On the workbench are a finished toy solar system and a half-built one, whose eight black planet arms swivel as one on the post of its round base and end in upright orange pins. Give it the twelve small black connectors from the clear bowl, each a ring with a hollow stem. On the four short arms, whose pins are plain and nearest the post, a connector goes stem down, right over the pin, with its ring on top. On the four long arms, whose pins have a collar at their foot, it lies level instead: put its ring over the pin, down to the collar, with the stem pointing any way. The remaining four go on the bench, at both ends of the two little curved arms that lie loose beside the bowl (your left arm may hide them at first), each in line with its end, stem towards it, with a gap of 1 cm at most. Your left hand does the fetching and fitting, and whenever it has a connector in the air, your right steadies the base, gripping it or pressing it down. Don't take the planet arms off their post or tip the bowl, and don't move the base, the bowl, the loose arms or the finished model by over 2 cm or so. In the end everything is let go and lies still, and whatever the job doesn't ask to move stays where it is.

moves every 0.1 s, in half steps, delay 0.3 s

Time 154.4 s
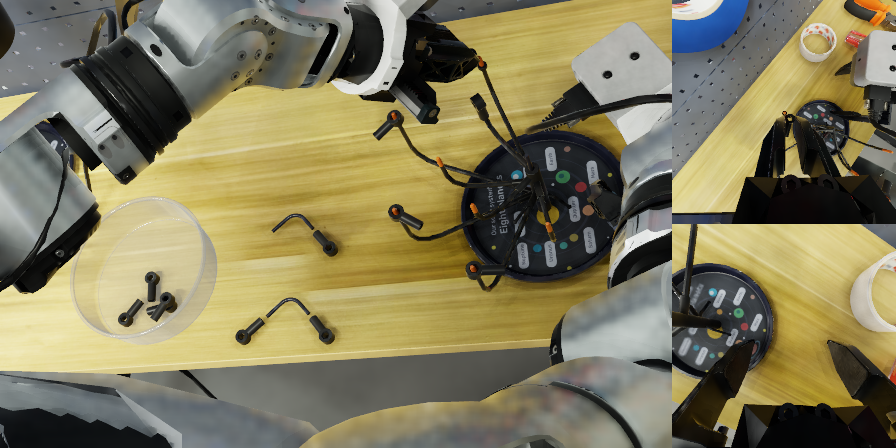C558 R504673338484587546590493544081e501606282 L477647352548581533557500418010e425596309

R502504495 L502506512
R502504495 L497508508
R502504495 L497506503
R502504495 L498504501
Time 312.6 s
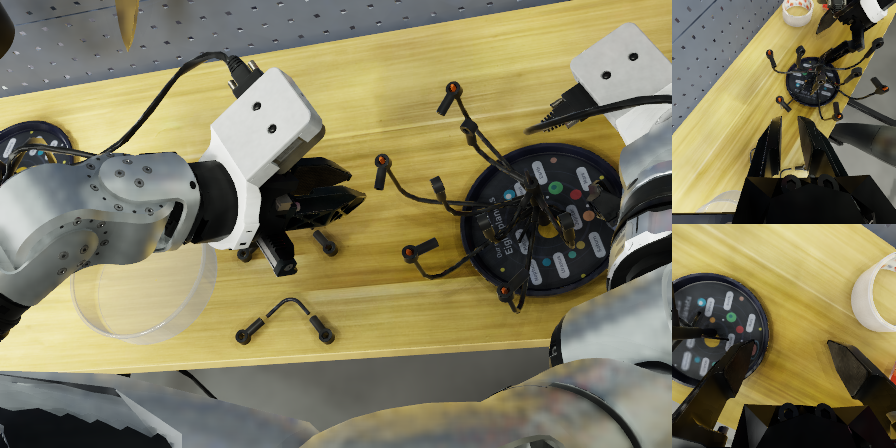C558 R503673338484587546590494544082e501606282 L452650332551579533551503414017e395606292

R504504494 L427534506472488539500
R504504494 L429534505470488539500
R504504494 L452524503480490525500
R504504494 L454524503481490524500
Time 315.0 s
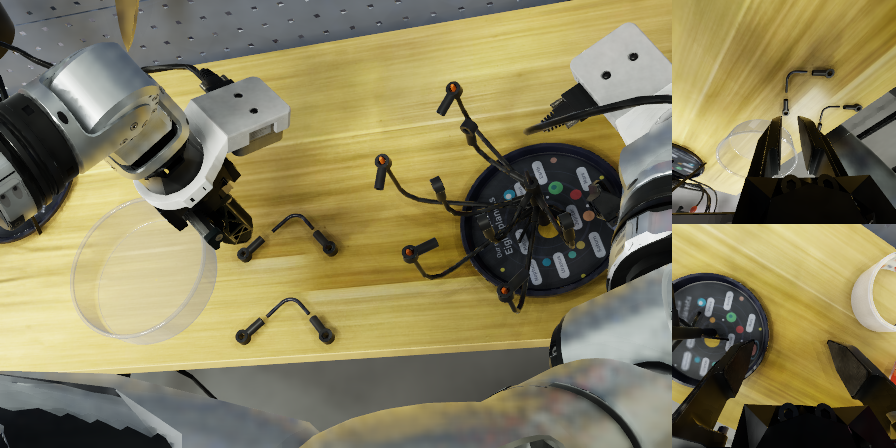C558 R503673338484587546590493544082e501606282 L425665335501600498562498422017e406598307

R504504494
R504504494
R504504494
R504504494
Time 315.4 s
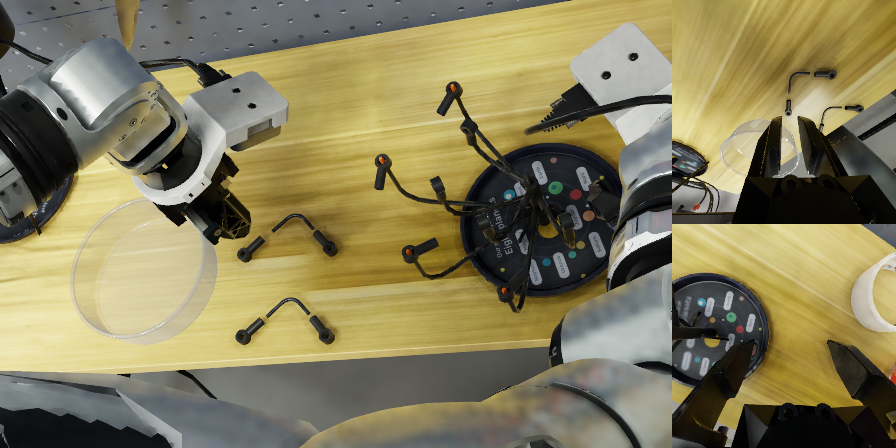C558 R503673338484587546590493544082e501606282 L425665336500600499562499422017e407598308

R504504494 L500506500
R504504494 L500510500
R504504494 L500524500
R504504494 L499534498498502501500
R504504494 L499528496
R504504494 L493524498
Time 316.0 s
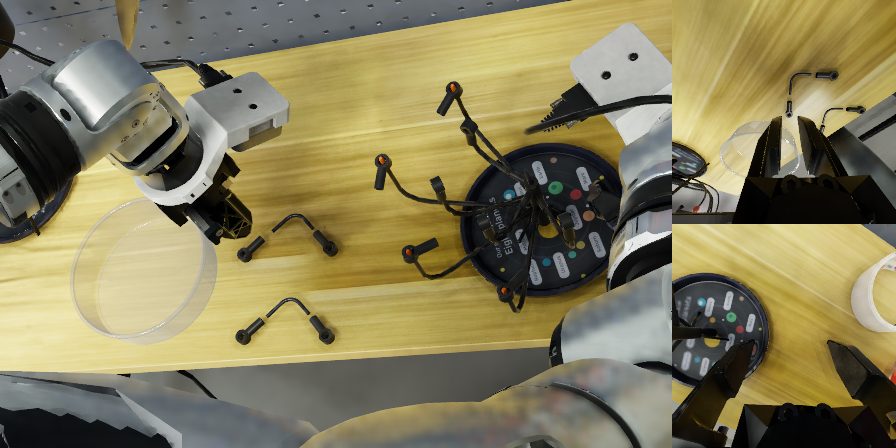C558 R503673338484587546590493544082e501606282 L425666336500600499562499422017e408598307

R504504494 L496524500
R504504494 L495522498
R504504494 L497518499
R504504494 L497514497
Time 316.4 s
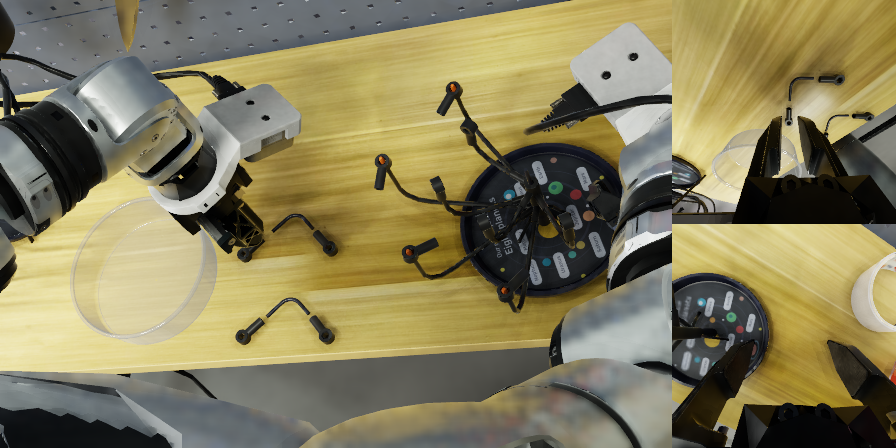C558 R503673338484587546590493544082e501606282 L425671336501600499562498421017e411599307

R504504494 L499512496
R504504494 L497508499
R504504494 L497506497
R504504494 L497504499
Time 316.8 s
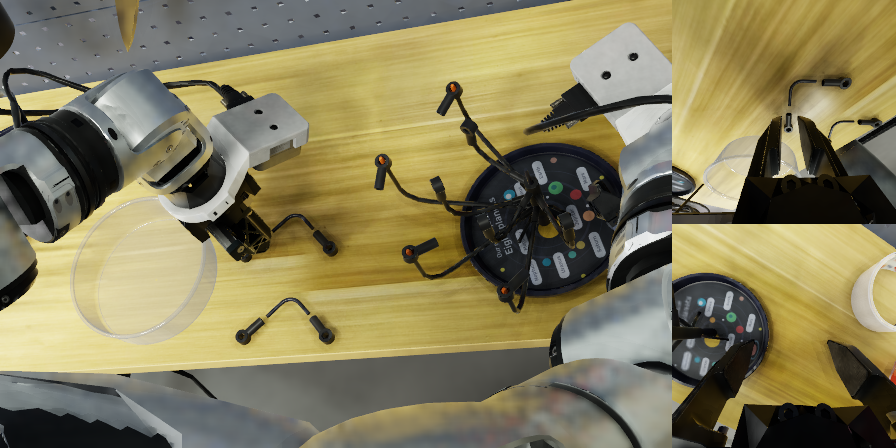C558 R503673338484587546590493544082e501606282 L425673336501600499562499422017e413600307

R504504494 L497502499499502503488
R504504494 L497500499499502503488
R504504494
R504504494
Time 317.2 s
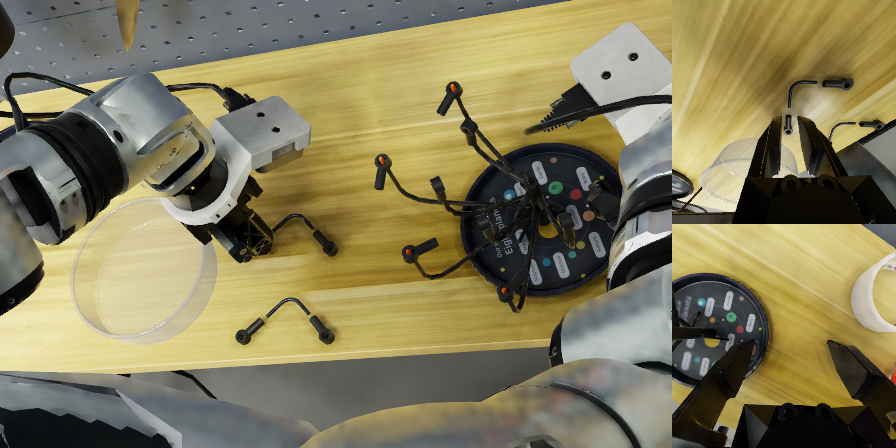C558 R503673338484587546590493544082e501606282 L426674336501600499562499422014e414600307

R504504494
R504504494
R504504494 L497498499500500500506
R504504494 L498496501
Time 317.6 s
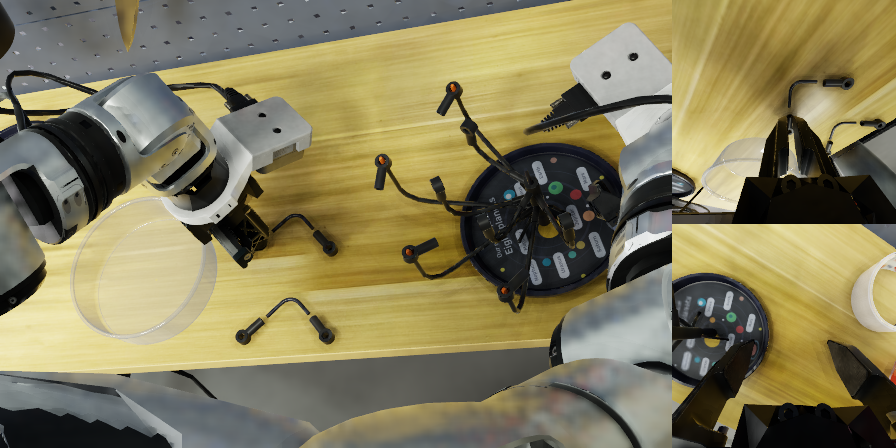C558 R503673338484587546590493544082e501606282 L425674336500600498561499421006e414600307

R504504494 L504496500
R504504494 L504498500500502500500
R504504494 L505500502500504500500
R504504494 L510502503500506500500
R504504494 L506504504
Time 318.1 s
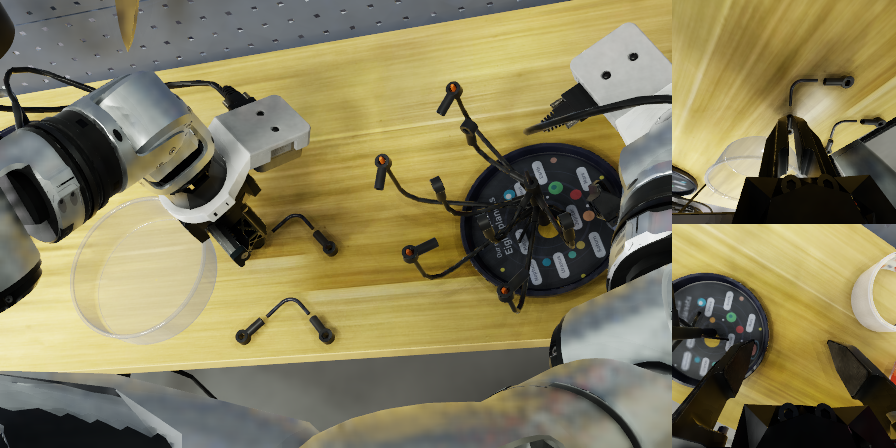C558 R503673338484587546590493544082e501606282 L425673336499600498561499421006e414600307

R504504494 L499504503
R504504494 L499502503
R504504494
R504504494
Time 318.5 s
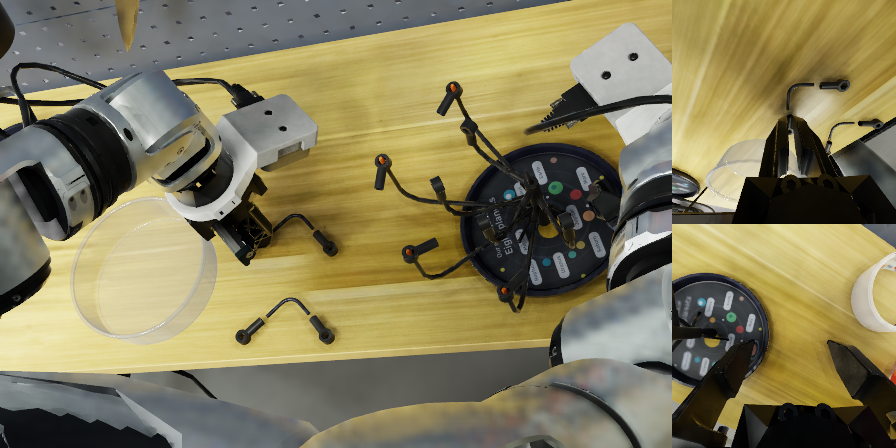C558 R503673338484587546590493544082e501606282 L426674336499600498559499419006e415600307

R504504494
R504504494
R504504494
R504504494
